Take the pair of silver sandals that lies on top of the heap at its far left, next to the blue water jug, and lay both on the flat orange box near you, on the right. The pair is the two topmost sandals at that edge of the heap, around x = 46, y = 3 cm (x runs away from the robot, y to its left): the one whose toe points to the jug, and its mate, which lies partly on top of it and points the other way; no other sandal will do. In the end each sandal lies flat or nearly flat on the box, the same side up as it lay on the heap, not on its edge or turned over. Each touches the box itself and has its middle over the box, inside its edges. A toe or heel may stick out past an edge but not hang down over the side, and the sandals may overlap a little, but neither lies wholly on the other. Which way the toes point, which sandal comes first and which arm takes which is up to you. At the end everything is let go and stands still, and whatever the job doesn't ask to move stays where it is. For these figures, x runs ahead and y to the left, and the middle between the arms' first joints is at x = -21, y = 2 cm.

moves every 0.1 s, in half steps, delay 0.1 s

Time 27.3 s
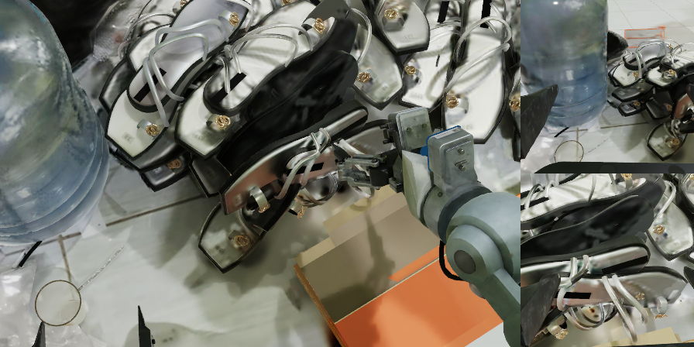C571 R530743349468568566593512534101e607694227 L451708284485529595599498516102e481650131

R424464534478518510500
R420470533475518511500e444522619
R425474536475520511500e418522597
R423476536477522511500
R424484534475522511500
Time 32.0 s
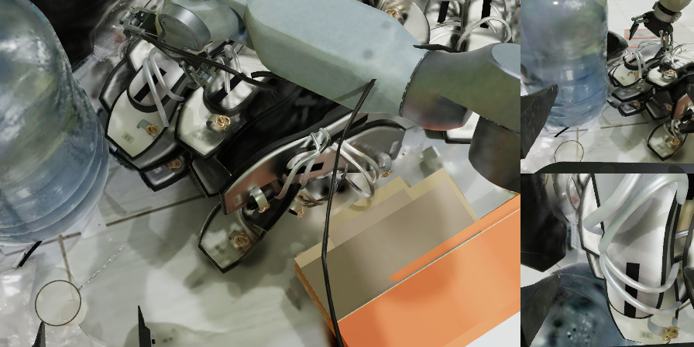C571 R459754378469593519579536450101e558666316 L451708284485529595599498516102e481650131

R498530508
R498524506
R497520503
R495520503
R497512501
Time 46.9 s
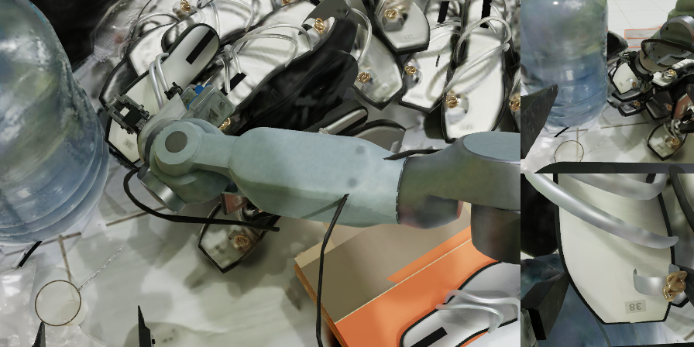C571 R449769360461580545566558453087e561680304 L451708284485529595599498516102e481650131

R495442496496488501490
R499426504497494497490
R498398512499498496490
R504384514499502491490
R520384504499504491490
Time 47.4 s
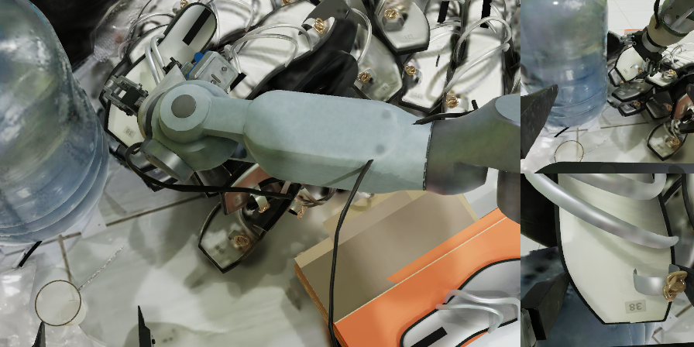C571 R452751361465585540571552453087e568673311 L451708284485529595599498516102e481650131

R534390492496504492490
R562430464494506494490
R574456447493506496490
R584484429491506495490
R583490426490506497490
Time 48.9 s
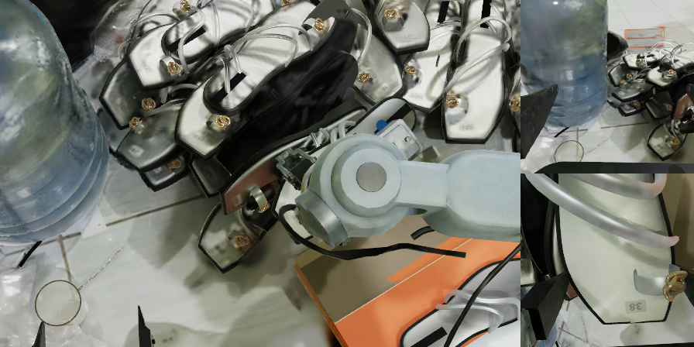C571 R514745322490597523562524425087e611676297 L451708284485529595599498516102e481650131

R579554438485514493490
R581556440485514493490
R574562442484516492490
R572566448484516492490
R552574462485516493490
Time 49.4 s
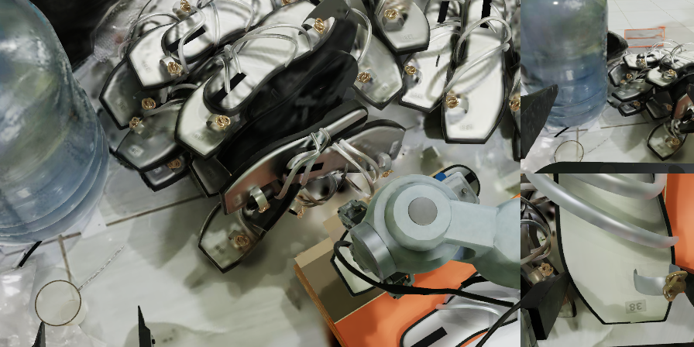C571 R535761306499600509551509415087e622680279 L451708284485529595599498516102e481650131

R539580477488514492490
R519568487492510493490e481528467
R512554489493508496490e481528468
R504538493494504498490
R503530499
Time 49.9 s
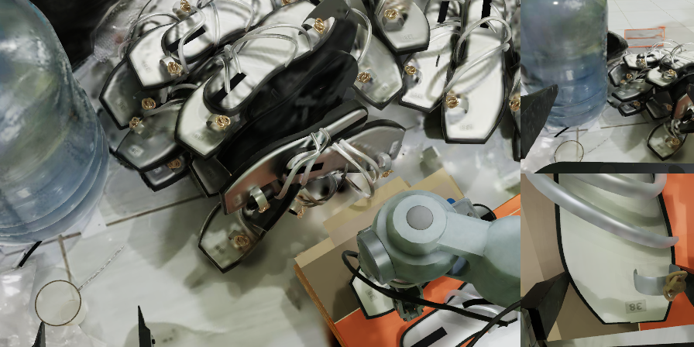C571 R541776302504600502545500411087e622684271 L451708284485529595599498516102e481650131

R499516502
R499508497e496508486
Re496506486
R497502497
hold
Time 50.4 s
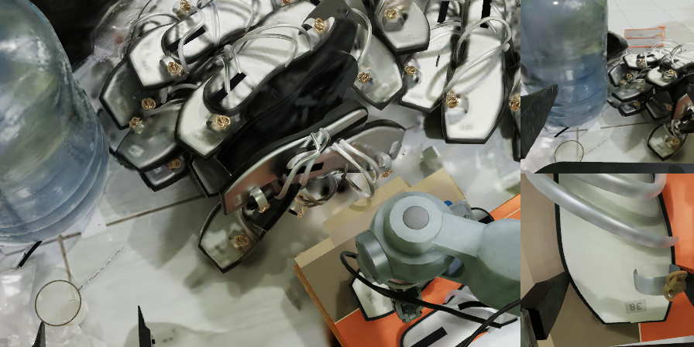C571 R541778302504600502545500411087e621686269 L451708284485529595599498516102e481650131

hold
R498500499500500500515
R498500499500500500515
R500500500500500500514
R500500500500500500506
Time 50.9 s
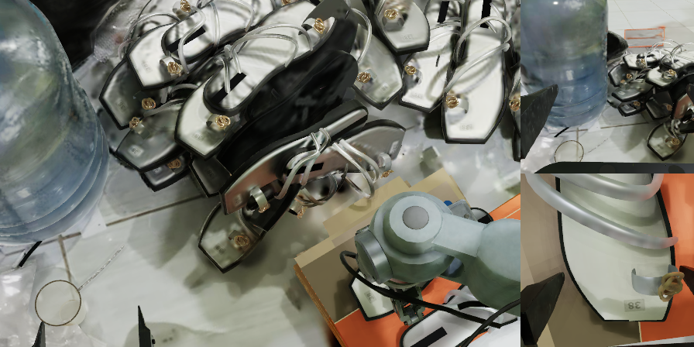C571 R541778302504600502545500410100e621686269 L451708284485529595599498516102e481650131

hold
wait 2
R499484497503500503500
R499470497505500504500
R498444499508500507500
R497426501511500510500e533482477
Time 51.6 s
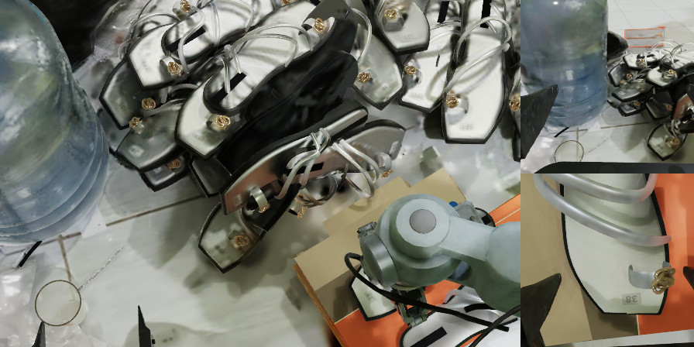C571 R541772303502600505544504410101e625683268 L451708284485529595599498516102e481650131

R506412502513500513500e545474466
R512406496513500513500
R523412501513500511500
R525422502511498510500
R523444501508498509500e536470459
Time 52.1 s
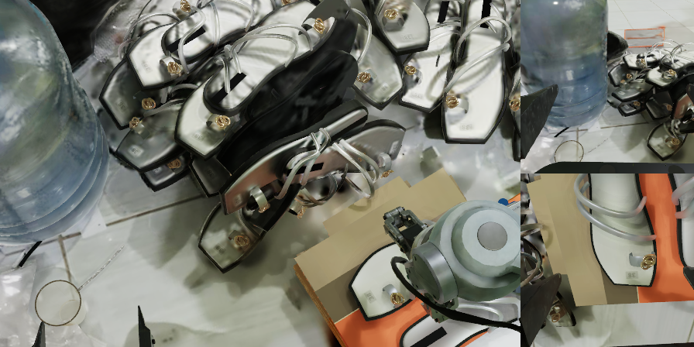C571 R546751304493598516543518412101e635676262 L451708284485529595599498516102e481650131

R515462501506500506500e521488456
R507482498
R500492500
hold
hold
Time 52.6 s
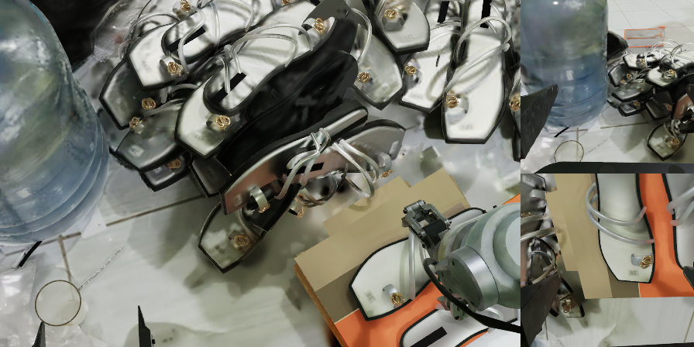C571 R548747304490598519543521412101e640672257 L451708284485529595599498516102e481650131

hold
hold
hold
hold
hold
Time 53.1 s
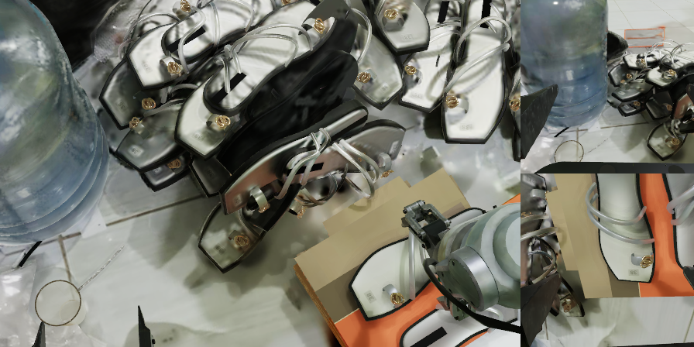C571 R548747304490598519543521412101e640672257 L451708284485529595599498516102e481650131

hold
hold
hold
hold
hold
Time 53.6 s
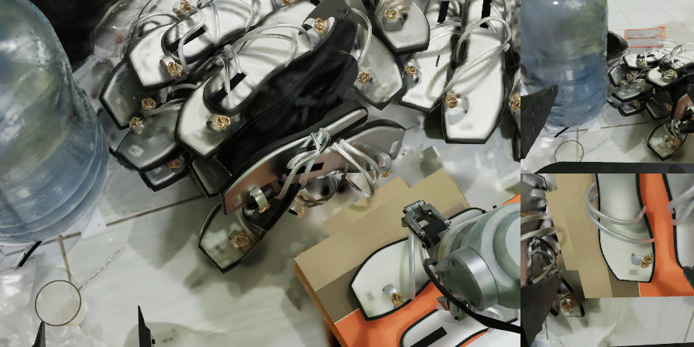C571 R548747304490598519543521412101e640672257 L451708284485529595599498516102e481650131

done
